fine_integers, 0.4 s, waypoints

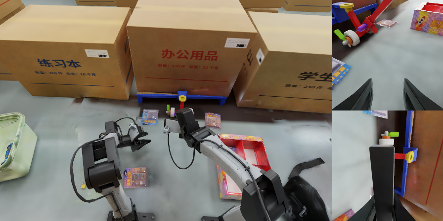R 400 -17 196, 76 5 -65, 65 0 76, 16. L 362 169 95, 42 -84 -35, -89 -45 0, 44. Camera -57 55 863, 62 2 -79, 5 -100 1
40010,-1665,19621,16996,17487,8358,1621,36227,16917,9454,18542,-11459,12862,4357

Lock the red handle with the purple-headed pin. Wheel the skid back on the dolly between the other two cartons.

40002,-2121,21450,19084,19971,5036,0,36229,16912,9477,18518,-11455,12877,4464
